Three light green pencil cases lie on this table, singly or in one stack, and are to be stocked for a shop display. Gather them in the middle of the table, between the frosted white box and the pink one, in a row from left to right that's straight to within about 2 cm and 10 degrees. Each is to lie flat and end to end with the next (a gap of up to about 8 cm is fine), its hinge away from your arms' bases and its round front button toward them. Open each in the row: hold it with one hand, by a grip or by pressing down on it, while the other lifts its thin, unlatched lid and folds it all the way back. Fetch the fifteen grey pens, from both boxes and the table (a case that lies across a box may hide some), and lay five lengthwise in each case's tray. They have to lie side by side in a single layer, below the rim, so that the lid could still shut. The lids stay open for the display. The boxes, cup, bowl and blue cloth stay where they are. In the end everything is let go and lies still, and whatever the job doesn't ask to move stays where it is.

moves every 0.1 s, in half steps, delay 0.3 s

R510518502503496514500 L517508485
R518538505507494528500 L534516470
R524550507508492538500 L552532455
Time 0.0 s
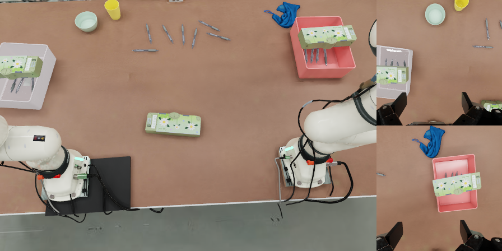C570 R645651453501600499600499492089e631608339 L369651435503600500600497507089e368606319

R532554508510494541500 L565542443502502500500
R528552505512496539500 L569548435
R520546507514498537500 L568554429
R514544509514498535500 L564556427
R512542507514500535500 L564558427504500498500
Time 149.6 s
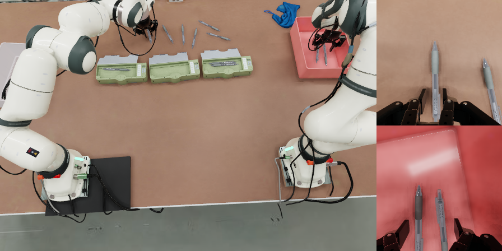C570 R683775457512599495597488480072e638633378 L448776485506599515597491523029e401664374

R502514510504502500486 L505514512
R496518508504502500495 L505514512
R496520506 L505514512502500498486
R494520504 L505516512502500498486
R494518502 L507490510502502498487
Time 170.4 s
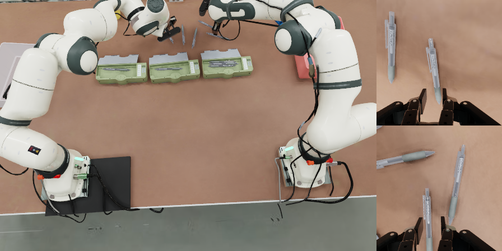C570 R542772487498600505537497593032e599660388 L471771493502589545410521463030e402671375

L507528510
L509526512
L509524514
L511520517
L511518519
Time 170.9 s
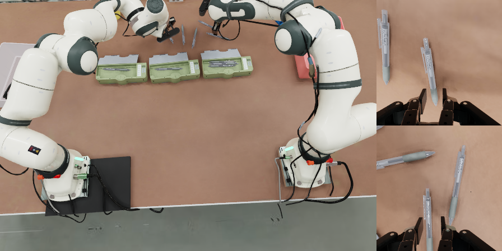C570 R542772487497600505537497593032e599660388 L470773492501590544409520462030e402671376

L513516519504502496500
L513518521504502496484
L513520521504502496484
L515518521504502496485
L515518521506502496500
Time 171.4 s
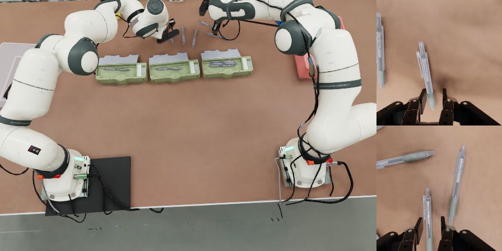C570 R542772487497600504537497593032e599660388 L470775492501590544409519462029e402672376

L517516521506502496500
L517516521506502496500
L517518519504502496485
L517518519504502496485
L515494511504500496487
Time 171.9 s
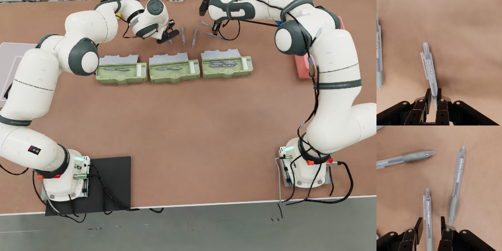C570 R542772487497600504537497593032e599660388 L470776492501590544409519462014e402673376

L512470501502500496490
L507454472500484496490
L504436450498468494490
L502428424496454494490
L493424406496446498490
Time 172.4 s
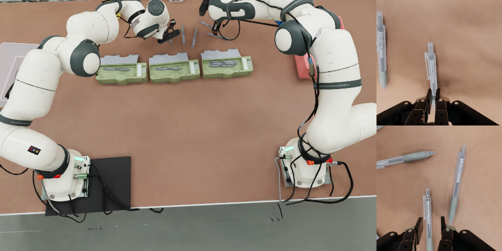C570 R542772487497600504537497593032e599660388 L472776492502589545410521462010e403672375

L483428393494442500490
L478436387496440500490
L474444385496440500490
L472450384498440500490
L472454384498440500490
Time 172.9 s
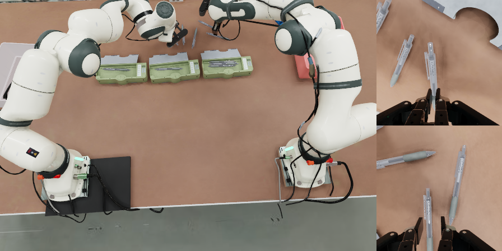C570 R542772487497600504537497593032e599660387 L476769479493590543425524438010e408663370

L474454385500440498490
L476452385502440498490
L476452385502440498490
L476452385504440498490
L476452385506440498490
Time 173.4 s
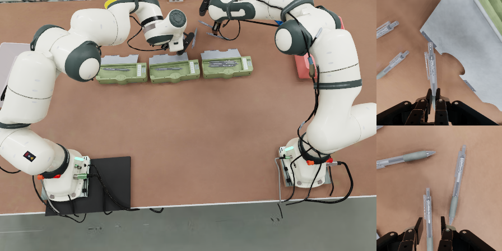C570 R542772487498600504537497593032e599660387 L476766461480590540450525417010e413652361

L476452385508440500490
L476452383508440500490
L478456383510442500490
L479460389510444500490
L478466415508458500490
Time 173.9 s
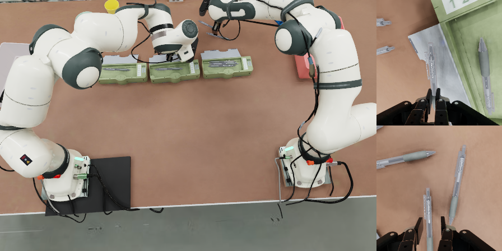C570 R542772487498600504537497593032e599660387 L477763443467588535480530407010e418646353

L477480429506466500490
L475492439504472498490
L473500443502474498490
L475500447502478500490
L478496453500482500490
